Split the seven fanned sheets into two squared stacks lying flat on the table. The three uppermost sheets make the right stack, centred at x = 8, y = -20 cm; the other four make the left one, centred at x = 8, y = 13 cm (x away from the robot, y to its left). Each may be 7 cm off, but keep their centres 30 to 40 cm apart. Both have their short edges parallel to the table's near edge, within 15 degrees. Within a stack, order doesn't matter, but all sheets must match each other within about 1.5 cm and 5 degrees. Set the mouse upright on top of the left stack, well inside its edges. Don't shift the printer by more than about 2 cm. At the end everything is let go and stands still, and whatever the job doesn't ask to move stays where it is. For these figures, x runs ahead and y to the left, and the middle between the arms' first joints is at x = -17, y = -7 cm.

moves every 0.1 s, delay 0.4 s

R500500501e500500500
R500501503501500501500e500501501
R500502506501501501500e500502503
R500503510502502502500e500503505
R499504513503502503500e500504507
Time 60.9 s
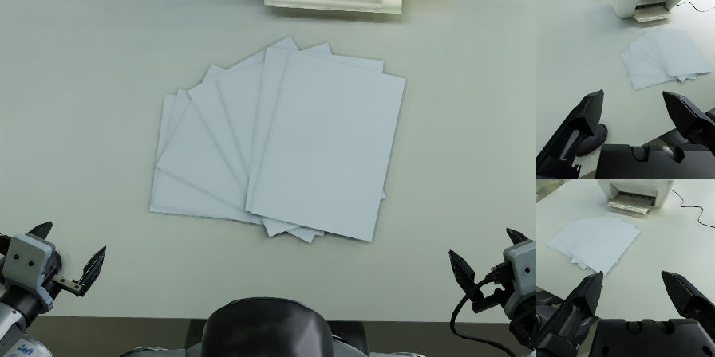C580 R574701263469559574594505535080e572695196 L436704266535558574592496460080e435701202

R499505516503502504500e500505508
R498506519503503505500e500506510
R497507522503503505500e501506511
R496508524503504506500e500507512
R495510526503504506500e500507513
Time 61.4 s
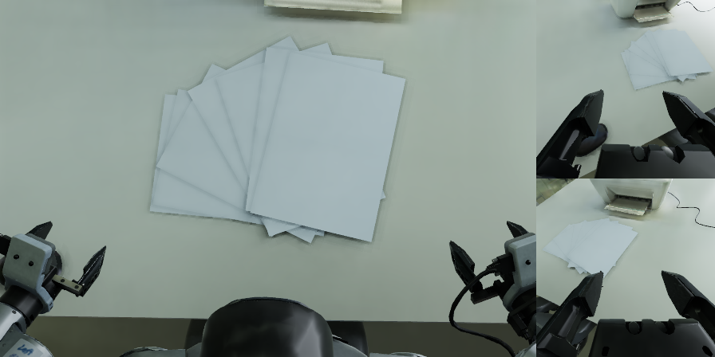C580 R574703266471557577595506532080e572696198 L436704266535558574592496460080e435701202

R493510528503505507500e499508515
R492512529503505507500e499508516
R490513530502505507500e498508517
R488514530500506507500e499507519
R486514530499506507500e498506520
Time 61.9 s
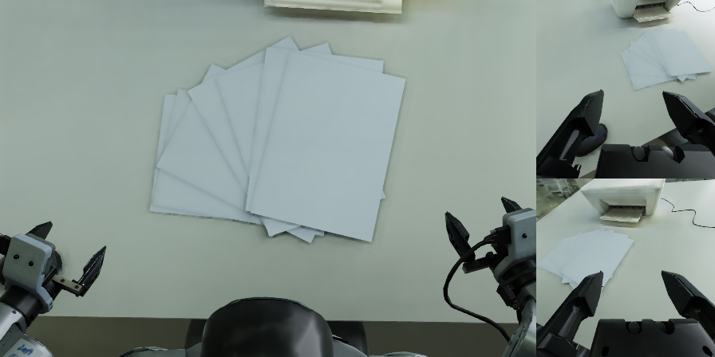C580 R575706277473551581596512525080e572699204 L436704266535558574592496460080e435701202

R484515529498506507500e498506520
R483516528497506506500e497505521
R481517527496506506500e496505521
R480518525495506505500e496504522
R480517522494507503500e496503522
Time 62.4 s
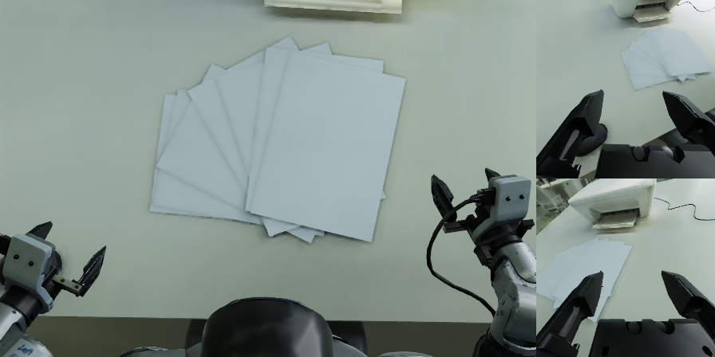C580 R572713290477548585597521514080e572703212 L436704266535558574592496460080e435701202

R478518520492506502500e496502522
R478517517491506501500e495501522
R478518514491505500500e495501522
R479517511490505499500e494500520
R480516509490504498500e495499520
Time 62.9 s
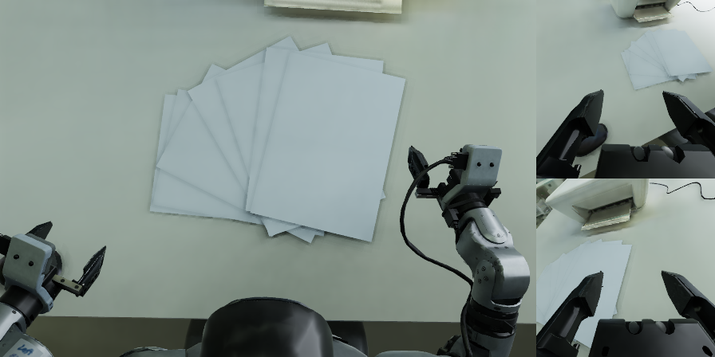C580 R566722301485555582596527500080e570705221 L436704266535558574592496460080e435701202

R482514507490504496500e495498520
R483513504490503495500e494498518
R485511503491503495500e494498517
R487509502492503494500e495498516
R489507501493503494500e495497515
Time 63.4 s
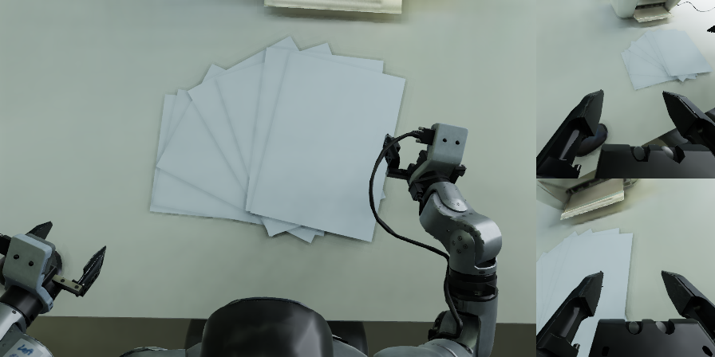C580 R560731306494568573597523487080e568705230 L436704266535558574592496460080e435701202

R490504500493502494500e495497514
R491502500494501495500e496497513
R492500501495501495500e496497511
R493499501497500496500e497497509
R494497502498500498500e497498507
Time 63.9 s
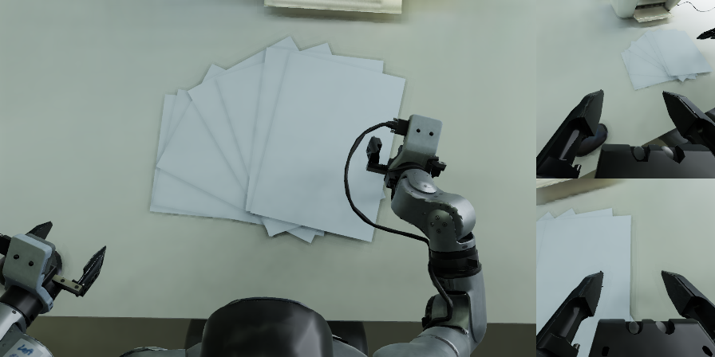C580 R556738306506579562597510478080e566704236 L436704266535558574592496460080e435701202

R494495503e498498505
R494494504e499498504
R494494505
R495493505
R496492506
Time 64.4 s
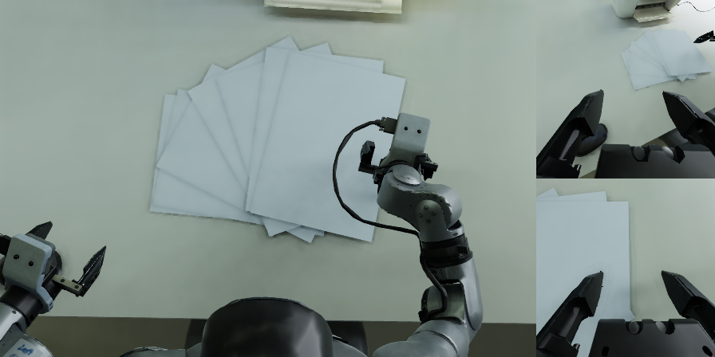C580 R555740304514583554597500475080e565703240 L436704266535558574592496460080e435701202

R497493505
R498495503
R499497502
R499498501
hold
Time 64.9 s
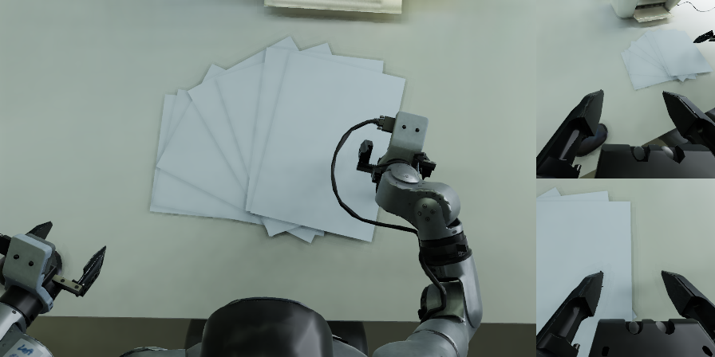C580 R554740305513583554597501476080e565703240 L436704266535558574592496460080e435701202

hold
hold
R500502500500500499460
R500504500500500499460
R500505500500500499460
R501506500500501500478
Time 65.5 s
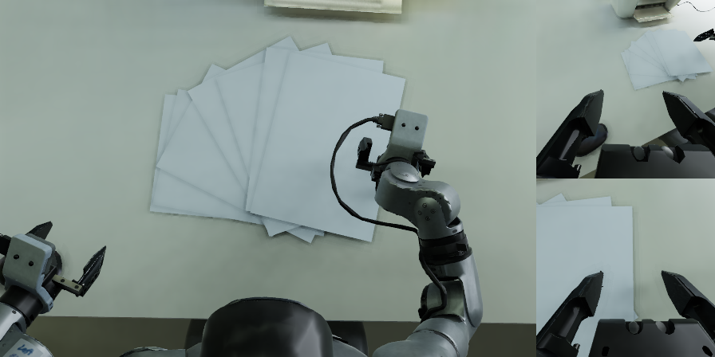C580 R554739305512583555597502476080e565703241 L436704266535558574592496460080e435701202

R501508499500501500490
R500509499
R500509499
R500508499
R501508499
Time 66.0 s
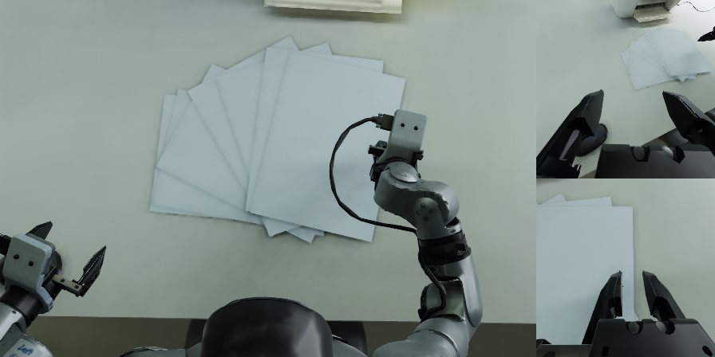C580 R554739306512582556597502476027e565703241 L436704266535558574592496460080e435701202

R501508499
R500509499
R500509499
R500509498
R501509498
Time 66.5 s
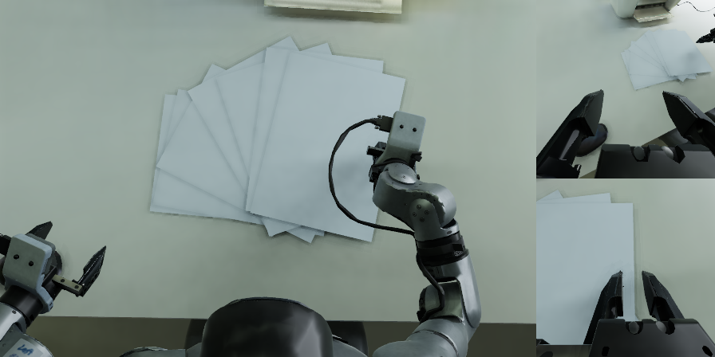C580 R554742306513582556597502476026e565703240 L436704266535558574592496460080e435701202

R500509498
R500508499
R500508499
R501508499
R500509499
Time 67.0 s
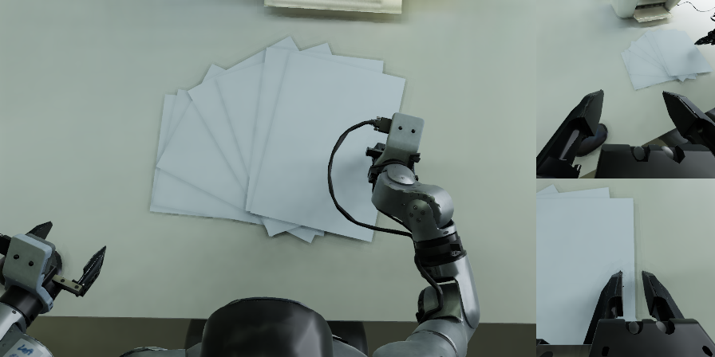C580 R554744306513582556597502476026e564704240 L436704266535558574592496460080e435701202

R500509498
R500509498
R500508498
R500508499
R500507499
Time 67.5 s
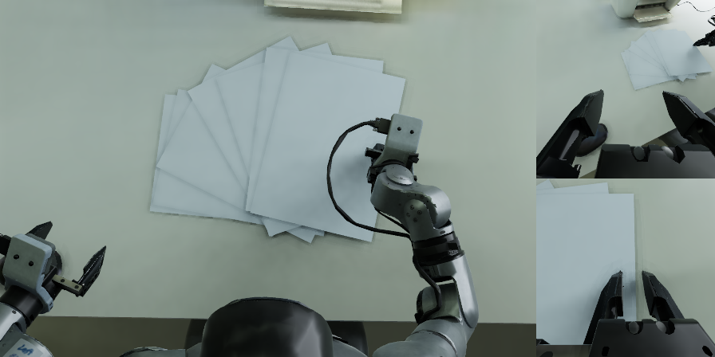C580 R554746306513582556597502476026e564704240 L436704266535558574592496460080e435701202

R500505498
R500504498
R500503498
R500503498
R500503498
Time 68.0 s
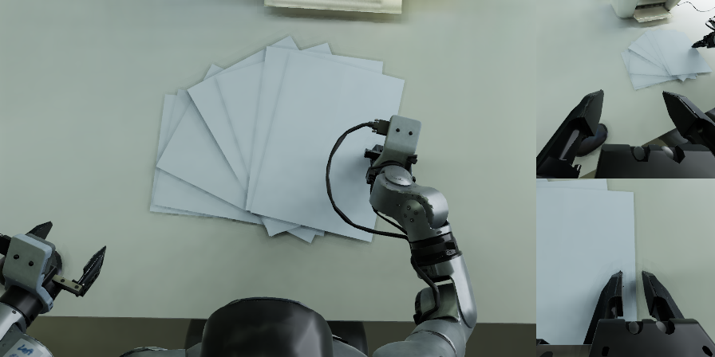C580 R554748306513582556597502475026e564705240 L436704266535558574592496460080e435701202

R500502499
R500502499
hold
hold
hold
hold
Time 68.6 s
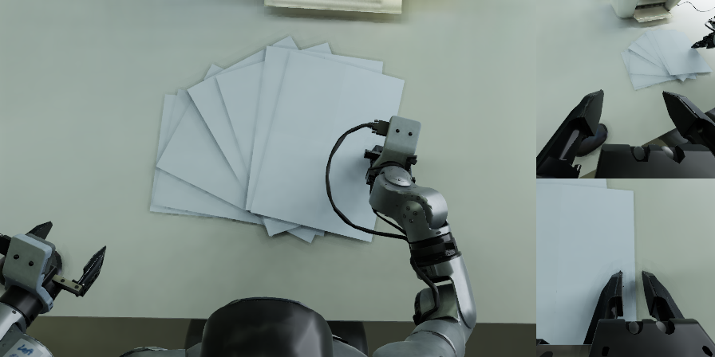C580 R554748306513582556597501475026e563705239 L436704266535558574592496460080e435701202

hold
R500501499499500500475
R500500499499500500475
R501501499499500500488
R500500500500500500492
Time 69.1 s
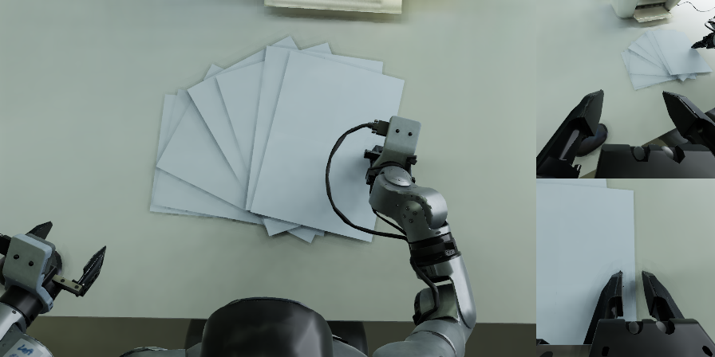C580 R554749306513582556597501475026e563705239 L436704266535558574592496460080e435701202

R500500500500500500492
R500500500500500500492
R500490500
R500481500
R500482500
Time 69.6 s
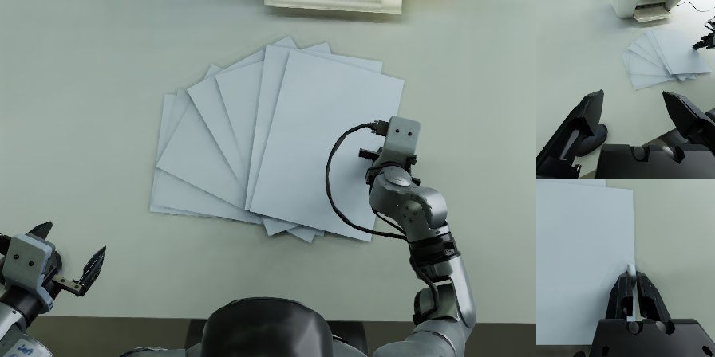C580 R554749306513582555597501475009e563705240 L436704266535558574592496460080e435701202

R499487504
R499492505
R500494504
R500495504
R500495504
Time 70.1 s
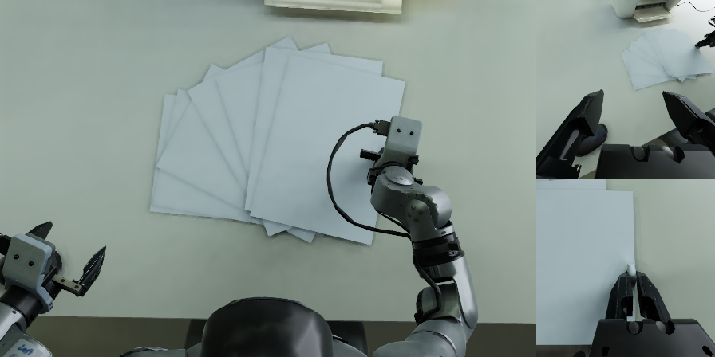C580 R554746305513583554597500476009e564704240 L436704266535558574592496460080e435701202

R500496503
R500496503
R500497502
hold
hold
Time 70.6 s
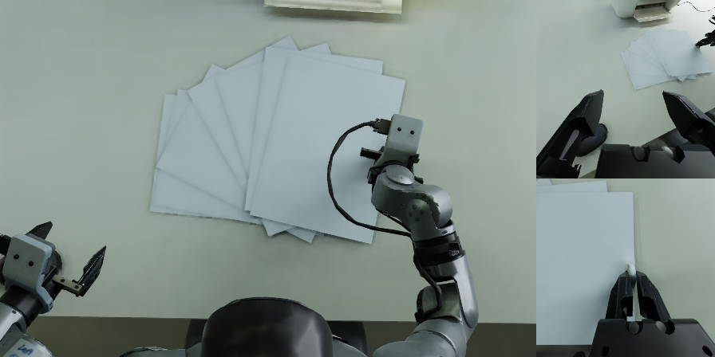C580 R554745305513583554597501476009e564704240 L436704266535558574592496460080e435701202

hold
hold
R497496506500498499492e496500506
R489488519501493499492e486498517
R483484525500490499492e478496526
R486490518497491499492e479496522
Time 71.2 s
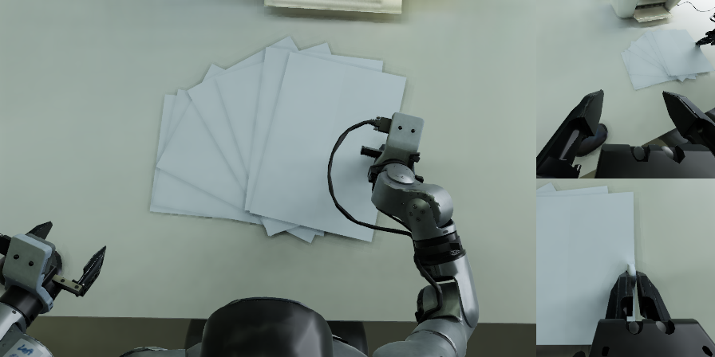C580 R554744306513582555597501476009e564704241 L436704266535558574592496460080e435701202

R496498506497495498492e489497512
R500503499497498498492
R500503498
R499503499
R498502499
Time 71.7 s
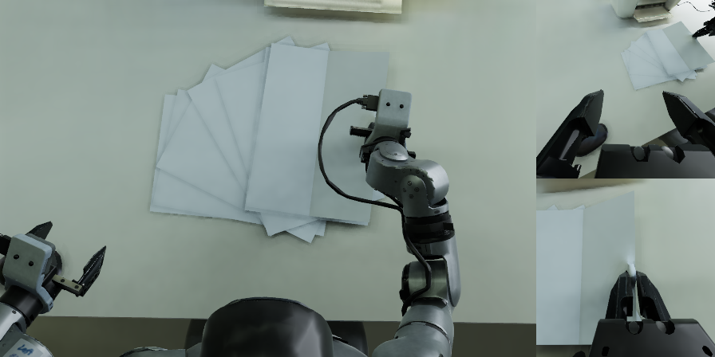C580 R548738314506581558599503485009e558703248 L436704266535558574592496460080e435701202

R498502499
R498501499
hold
hold
hold
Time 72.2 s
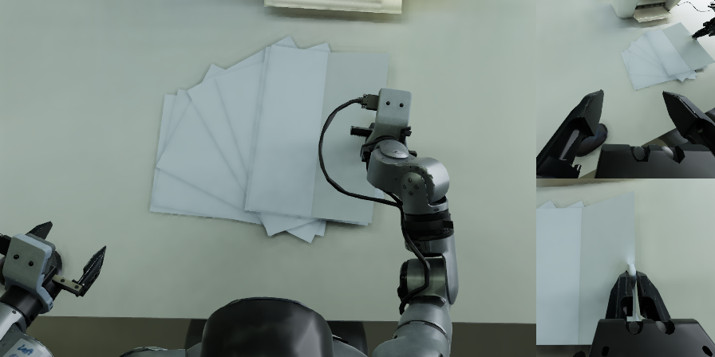C580 R548739314507582556599501486009e558702248 L436704266535558574592496460080e435701202

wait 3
R500504500500500500517
R500508500500500500517
R500510500500500501513
R501511499
R501511499
R502509499
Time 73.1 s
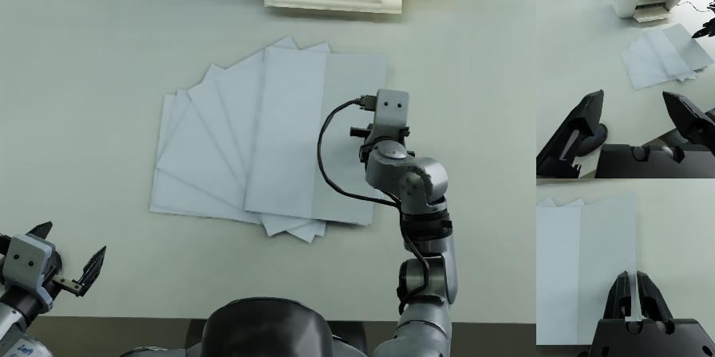C580 R548739314507582556599501487017e557703248 L436704266535558574592496460080e435701202

R502509499
R502508499
R502508499
R501507499
R502507499
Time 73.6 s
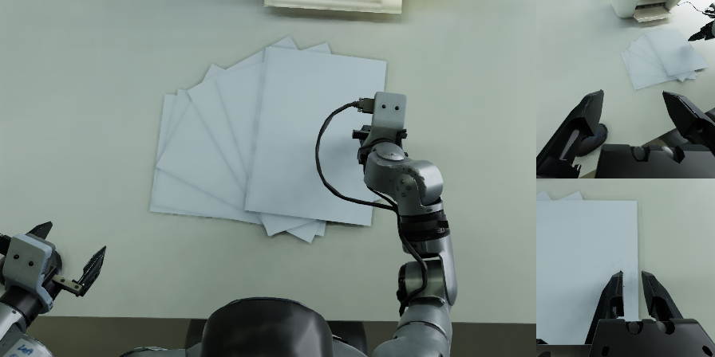C580 R548743314506582556599501487024e557703248 L436704266535558574592496460080e435701202

R501507499
R501507499
R502507499
R502507498
R501507498
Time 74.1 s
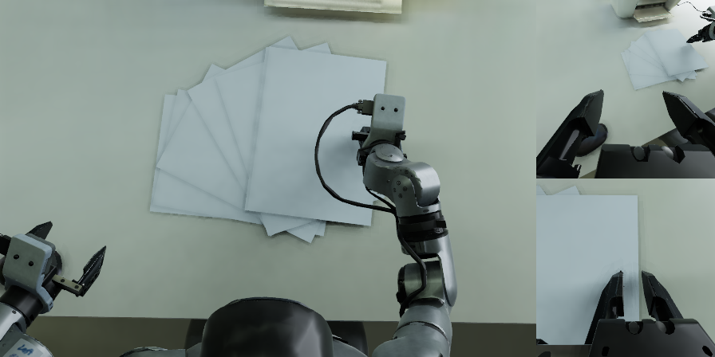C580 R548745314506582556599501487024e557703247 L436704266535558574592496460080e435701202

R501507499
R501507499
R501506498
R501504498
R501503498
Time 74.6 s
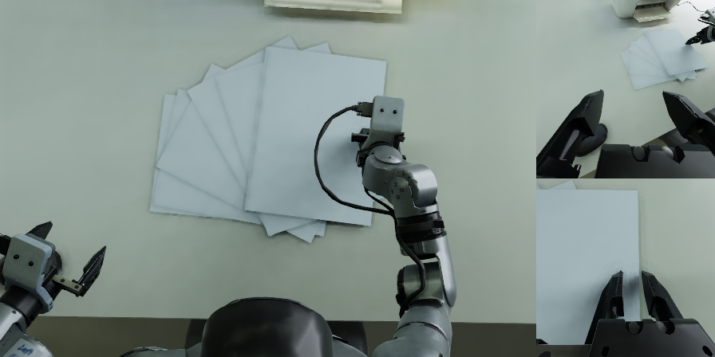C580 R548747314506582556599501487024e557704247 L436704266535558574592496460080e435701202

R501503498
R501503498
R501503498
R501502498
R501502499
R501501499
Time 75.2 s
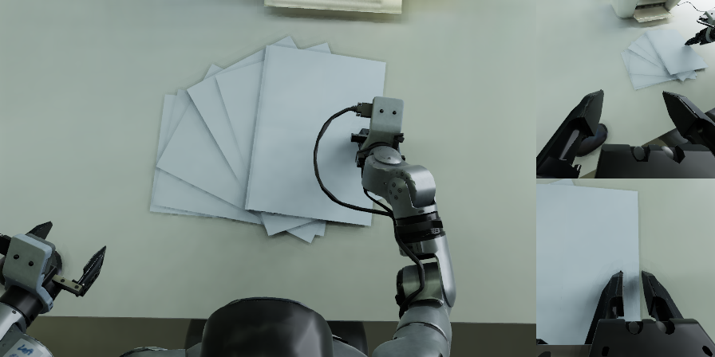C580 R548748314506582557599502487024e557704247 L436704266535558574592496460080e435701202

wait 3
R500501499500500500476
R500501499500500500476
R499501499500500500488
R499501499500500500492
R499500499500500500492
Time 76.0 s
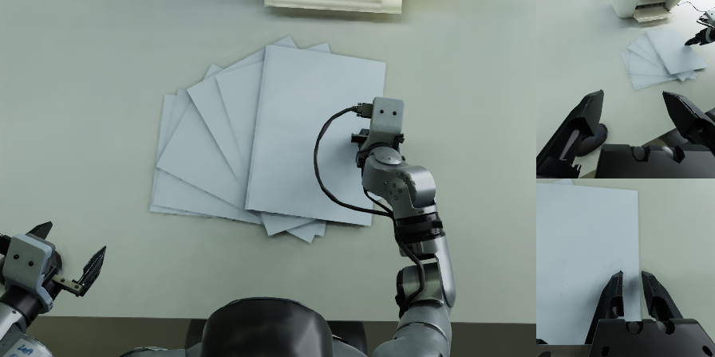C580 R548748314507582557599501487019e557704247 L436704266535558574592496460080e435701202

R499500500500500500492
R500487500
R500473500
R499475501
R499481505
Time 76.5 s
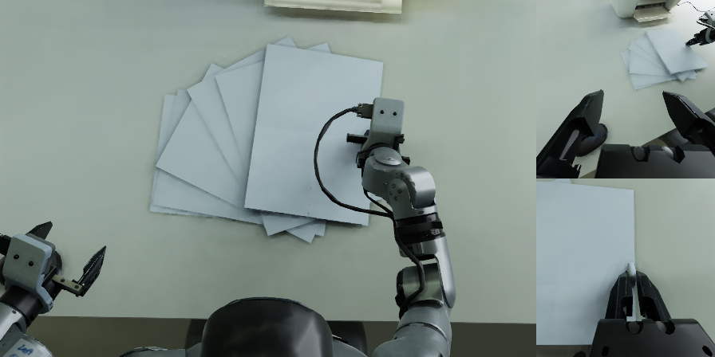C580 R548749314507582557599501487009e557704247 L436704266535558574592496460080e435701202

R500489506503501501492
R500491507
R500492506
R499493506
R499494505
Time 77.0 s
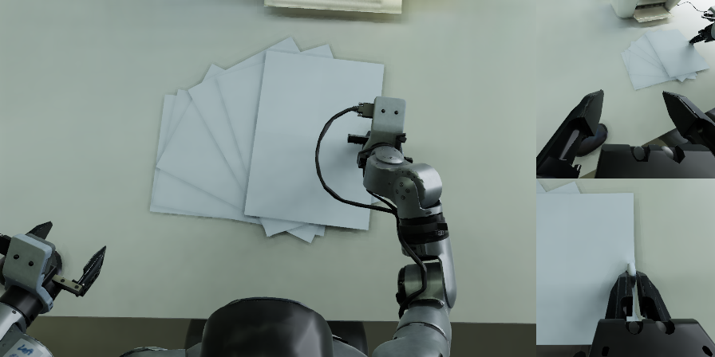C580 R548744312507584554599500487009e557704247 L436704266535558574592496460080e435701202

R500495504
R500497502
hold
hold
hold
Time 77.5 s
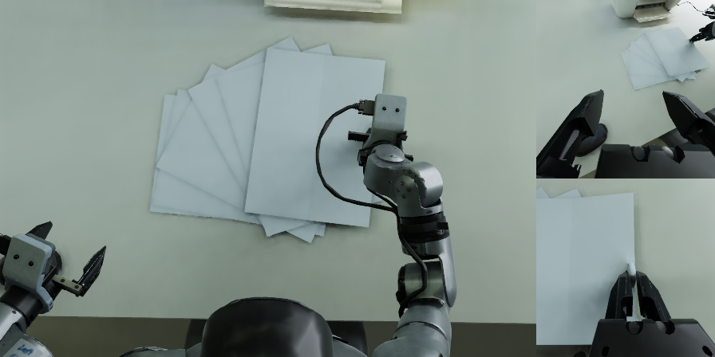C580 R548743313507583556599500487009e557703247 L436704266535558574592496460080e435701202

hold
R498500501500498500492e501498502
R492500505500495501492e501495505
R483500509500490502492e501491510
R476502511500485502492e501488513
R475504511499482501492e502485515
R478505510499481500492e502482516
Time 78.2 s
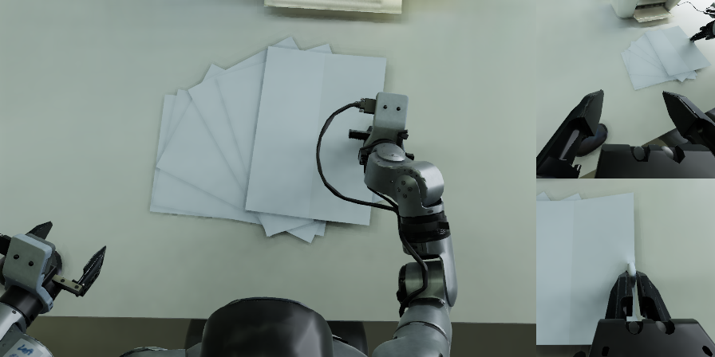C580 R548742314507582557599501487009e558703248 L436704266535558574592496460080e435701202

R484505510499482499492e502480516
R493505509499484498492e502480514
R498503508499486498492e501481513
R504503507498488497492e501483510
R508501506499492497492e500486508
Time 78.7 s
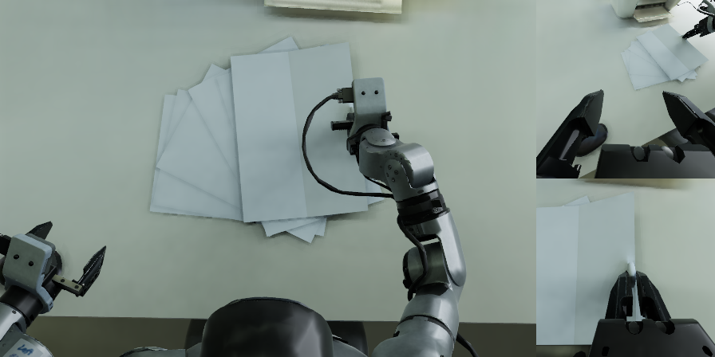C580 R538740320490581558599504511009e559696254 L436704266535558574592496460080e435701202

R508501504499495497492e500491505
R507502502e501496502
R504501502
R504500502
R504499502
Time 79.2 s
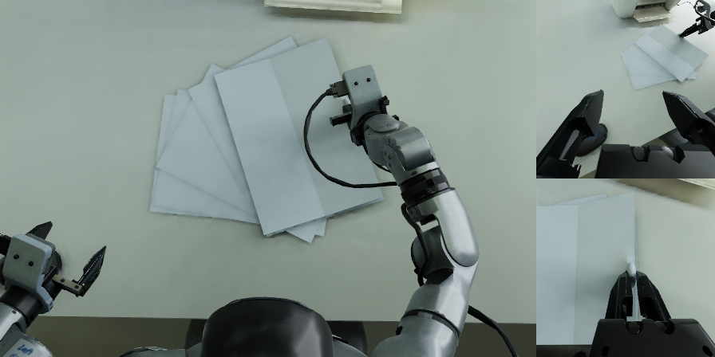C580 R537741323481582554595503530009e559689259 L436704266535558574592496460080e435701202

R504499502
R503499502
R502499501
hold
hold
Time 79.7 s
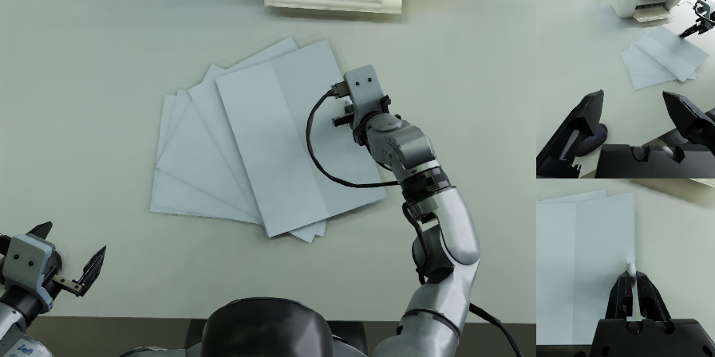C580 R537741323481583553595502532009e559688259 L436704266535558574592496460080e435701202

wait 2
R499503500500500500517
R499506500500500500517
R500509500500500500513
R498510498
R499511497
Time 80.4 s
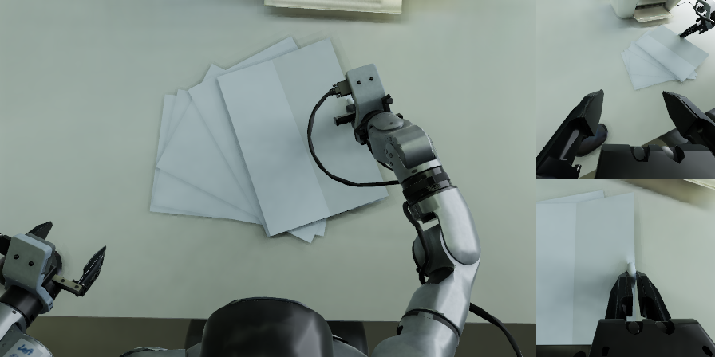C580 R538741324481583553595501531010e559688259 L436704266535558574592496460080e435701202

R499510497
R499509498
R499509498
R499510498
R499509497
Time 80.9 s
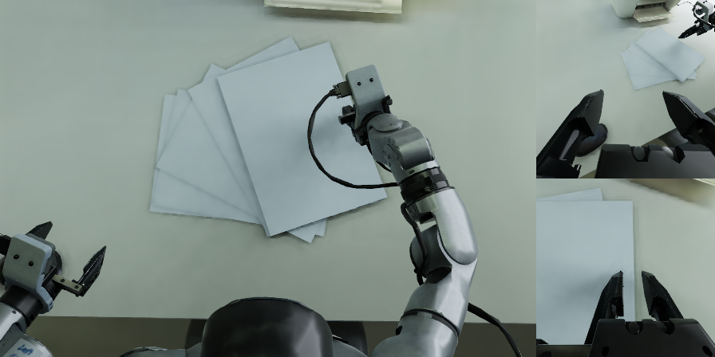C580 R538743324482582554595501531025e559689259 L436704266535558574592496460080e435701202

R499509497
R499509497
R499509498
R499510497
R499510497
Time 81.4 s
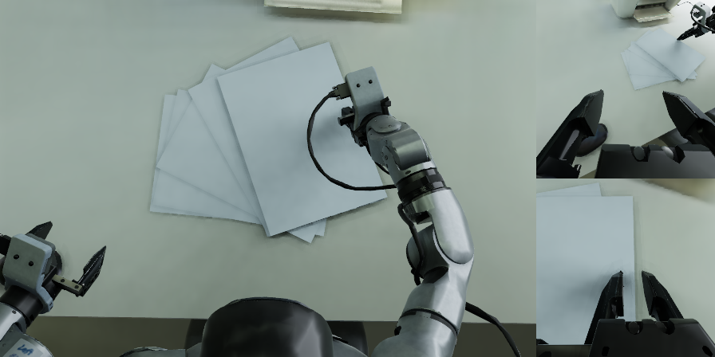C580 R538745324482582554595501531025e558690259 L436704266535558574592496460080e435701202

R499509497
R499507497
R499506497
R499506496
R499505496
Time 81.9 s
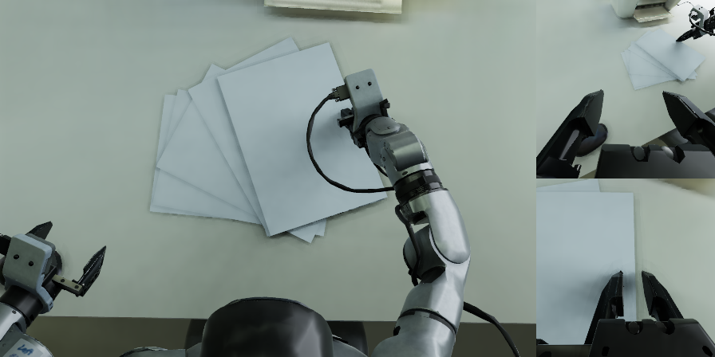C580 R538747324481582554595501531025e557691259 L436704266535558574592496460080e435701202

R499505496
R499505496
R499504497
R500503497
R500503497
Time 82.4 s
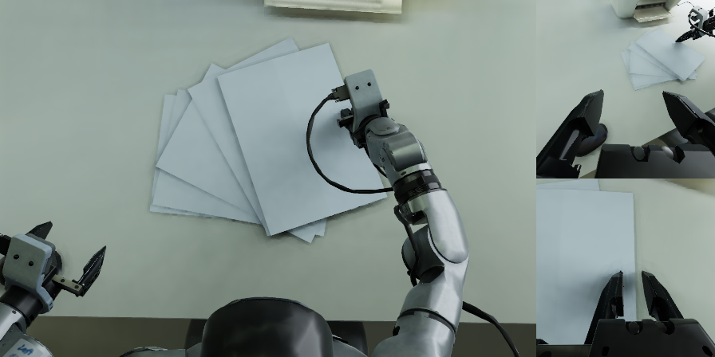C580 R538748324481582554595501531025e557691259 L436704266535558574592496460080e435701202

R500502498
R500502498
R500502498
R500502498
R500502499
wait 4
R500500499500500500475
R500500499500500500475
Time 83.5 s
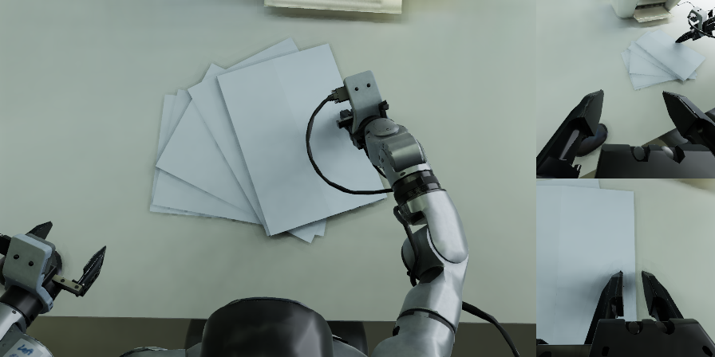C580 R538748324481582554595501531025e556691259 L436704266535558574592496460080e435701202

R501500500500500500488
R502501500500501499492
R502501500500501500492
R502500500500500500492
R501491500
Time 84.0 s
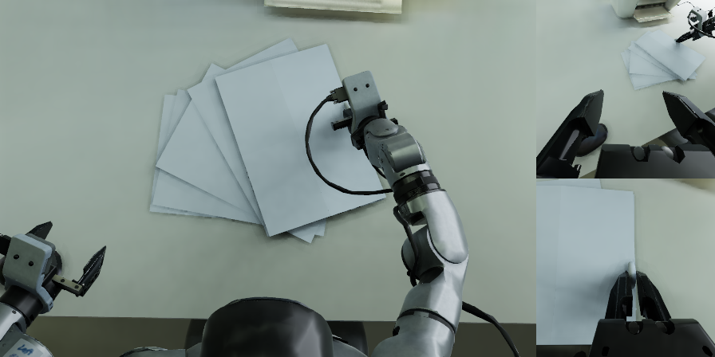C580 R537748324481582554595502532009e557691259 L436704266535558574592496460080e435701202

R501481500
R499483500
R499486504
R495489507503500502492
R497490508503500502492
R497490508504500502492
R497489509504500502492
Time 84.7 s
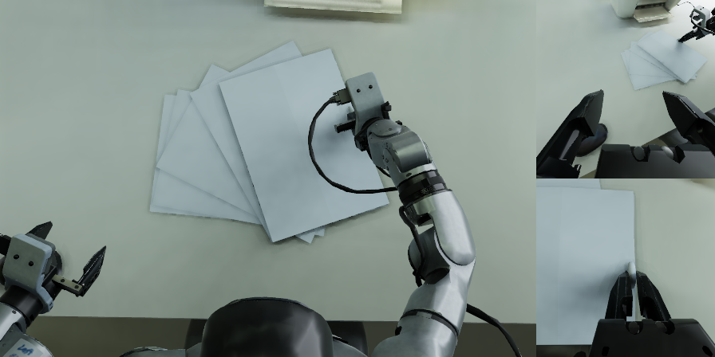C580 R539747322483584551595501532009e558690259 L436704266535558574592496460080e435701202

R497491508504501501492
R498493506
R499495504
R498497502
hold
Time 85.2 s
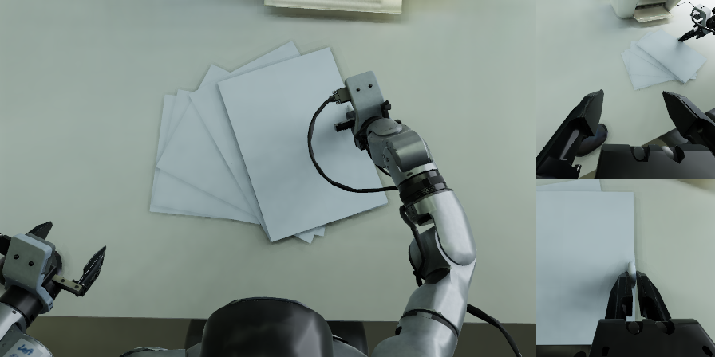C580 R539746322482584552595501532009e559690259 L436704266535558574592496460080e435701202

hold
hold
hold
R506501499e504500498
R521503495500503501492e513500493
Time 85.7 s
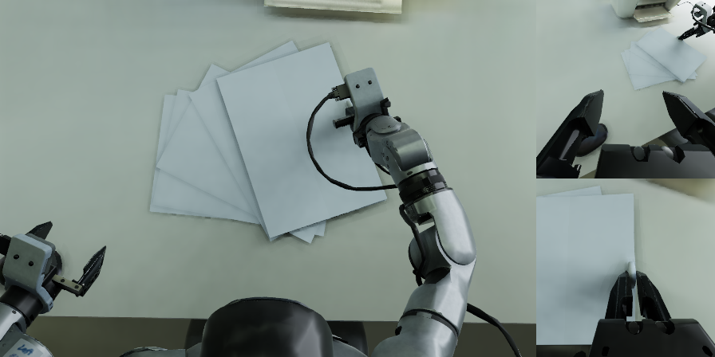C580 R538744323482583553595501531009e559689258 L436704266535558574592496460080e435701202

R540506489500506502492e525499485
R557509480500509502492e535496477
R565507473500509502492e539492470
R562504467500509502492e537488467
R564501463499509501492e534483466
R554497464500508501492e528480468
R542497468499507500492e520482474
